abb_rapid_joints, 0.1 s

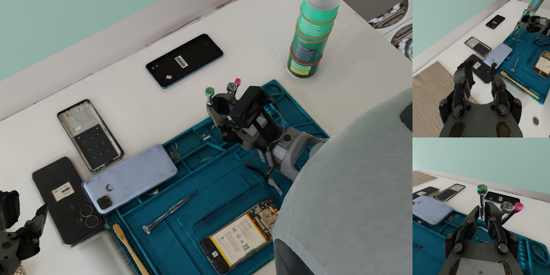R joints -73 -59 25 -87 -54 34 -27, 429 -61 80, 94 33 -3, 33 -94 8, 11. L joints -1 -9 40 -96 32 -21 28, 399 302 159, 57 -70 -42, -77 -63 1, 34. Camera 29 236 858, 39 -28 -88, -58 -82 0
T_ROB_R: MoveAbsJ [-72.7,-58.6,25.4,-86.8,-54.1,34.5,-26.9], vmax, fine, tool0;
T_ROB_R: g_MoveTo 11.1;
T_ROB_L: MoveAbsJ [-0.7,-9.4,39.6,-96.0,32.5,-21.1,28.4], vmax, fine, tool0;
T_ROB_L: g_MoveTo 33.6;

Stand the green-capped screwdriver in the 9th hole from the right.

T_ROB_R: MoveAbsJ [-72.7,-58.8,25.4,-86.4,-53.9,34.5,-26.5], vmax, fine, tool0;
T_ROB_R: g_MoveTo 6.9;
T_ROB_L: g_MoveTo 34.1;
